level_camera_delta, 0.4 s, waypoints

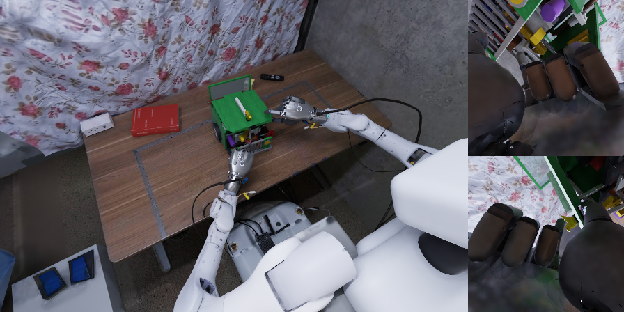R 144 736 636, -71 50 51, 55 83 -5, 34, tips -65 -140 232, -63 -183 231, -25 -142 141, -5 -144 132, 11 -151 128. L 57 852 522, 1 63 78, -1 -78 63, 43, tips -74 138 217, -75 193 221, -35 149 126, -22 154 116, -3 163 109. Camera 963, 0 86 51, 100 0 0

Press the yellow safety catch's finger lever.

R499501500500500500483t505492497i503508497l500500500 L500500500500500500503t500501500i500500500
